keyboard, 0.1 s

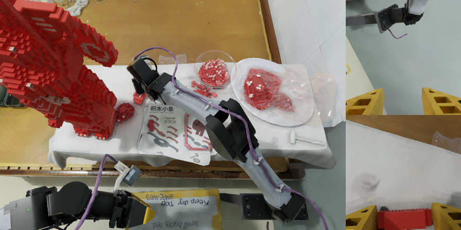R -108 738 402, -27 78 57, 92 4 39, 48. L -57 550 -56, 93 32 -15, 30 -94 -14, 35. Camera 747, 0 94 33, 100 0 0

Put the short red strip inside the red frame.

R> d1 r10 x44
